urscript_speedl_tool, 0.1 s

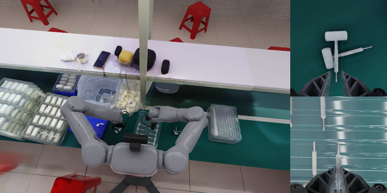R 92 1302 435, 0 100 0, 23 0 97, 4. L -194 1292 424, 0 100 1, -81 0 58, 14. Camera 1334, 1 88 48, 100 -1 0

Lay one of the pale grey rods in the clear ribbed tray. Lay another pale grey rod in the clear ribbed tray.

speedl(in_tool([-0.001, 0.005, 0.016, 0.00, 0.00, 0.00]), a=5) # right
rq_move(255) # right
speedl(in_tool([-0.001, -0.001, 0.043, 0.00, 0.00, 0.00]), a=5) # left
rq_move(214) # left
